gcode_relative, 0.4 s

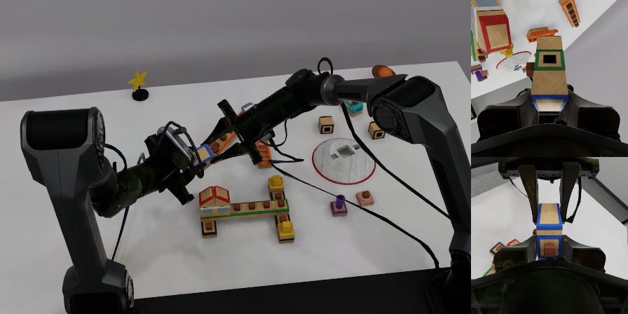R 334 107 177, -17 85 -51, 77 43 46, 31. L 307 145 187, 62 -70 -37, 77 44 46, 31. Camera -489 151 1047, 68 -7 -73, -11 -99 0

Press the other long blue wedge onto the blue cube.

T1 G91 G1 X-0.3 Y0.7 Z0.8 A0.0 B0.0 C0.0 S0.0
T2 G91 G1 X0.4 Y0.5 Z-0.3 A0.0 B0.0 C0.0 S0.0
